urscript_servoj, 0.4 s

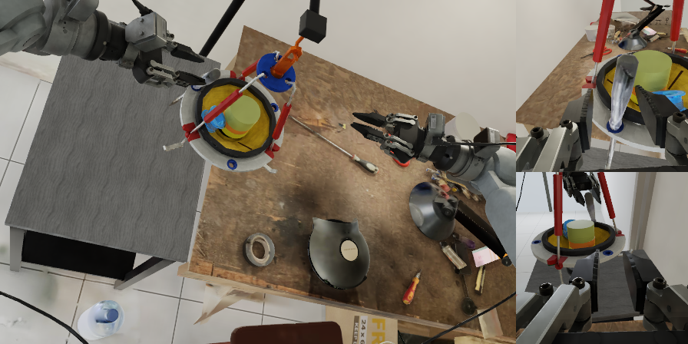R joints 41 28 -97 68 95 20 -77, 528 -217 323, 13 97 -21, 99 -14 0, 23. L joints -17 -27 63 -91 -73 -3 46, 532 79 291, 24 -93 -29, -97 -25 -1, 36. Camera 82 235 926, 40 -37 -84, 11 -89 44
servoj([0.7071, 0.4858, -1.6998, 1.1938, 1.6565, 0.3518, -1.3511]) # right
rq_move(197) # right
servoj([-0.3003, -0.4728, 1.0995, -1.5868, -1.2758, -0.0590, 0.8026]) # left
rq_move(165) # left

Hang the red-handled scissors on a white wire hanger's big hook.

rq_move(195) # right
servoj([-0.3821, -0.3701, 1.0601, -1.6105, -1.3112, 0.0271, 0.9059]) # left
rq_move(163) # left
